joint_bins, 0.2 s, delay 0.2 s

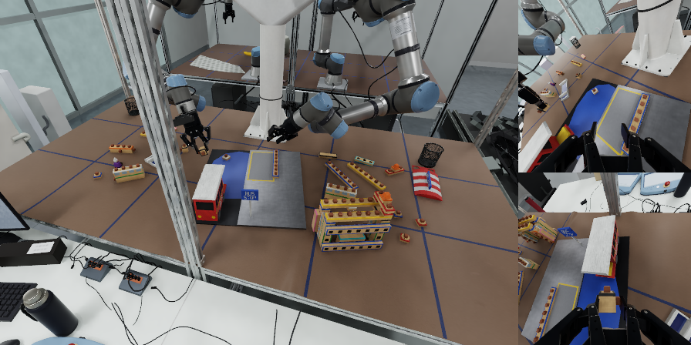R joints 46 -60 95 -61 118 51, 568 -164 179, 22 37 -90, 31 -90 -29, 43. L joints -42 -115 -94 -146 -139 53, 417 123 191, -14 -64 -75, -61 66 -45, 54. Camera 1442 365 842, -75 -23 -62, -29 96 0

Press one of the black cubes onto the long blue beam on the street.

123 136 107 173 147 118 9 129 115 147 102 124 123 156
